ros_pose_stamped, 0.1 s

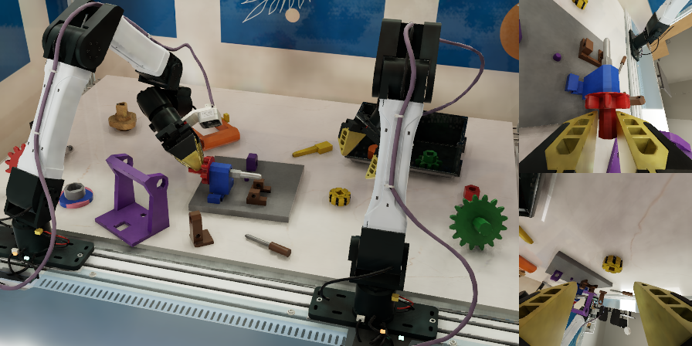R 347 -220 77, -20 43 -88, -66 -72 -21, 73. L 257 84 70, -46 -72 -52, -71 -5 70, 20. Camera -816 -344 756, 82 23 -52, 27 -96 0
right_pose: {position: {x: 0.3474, y: -0.2205, z: 0.0774}, orientation: {x: -0.912, y: 0.327, z: 0.172, w: 0.177}}
right_gripper: {position: 0.0727}
left_pose: {position: {x: 0.2572, y: 0.0843, z: 0.0703}, orientation: {x: 0.725, y: -0.483, z: 0.007, w: 0.490}}
left_gripper: {position: 0.0198}

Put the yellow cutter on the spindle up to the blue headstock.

right_pose: {position: {x: 0.3314, y: -0.2216, z: 0.0635}, orientation: {x: -0.894, y: 0.368, z: 0.225, w: 0.119}}
right_gripper: {position: 0.0736}
left_gripper: {position: 0.0000}
